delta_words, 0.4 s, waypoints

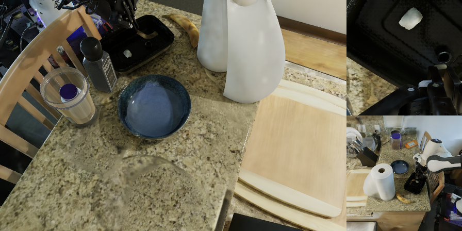R -110 543 544, 25 97 -5, 23 -1 97, 11. Camera 641, 0 90 44, 100 0 0

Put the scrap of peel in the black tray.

R right 1 down 3 tipaway 0 close 11
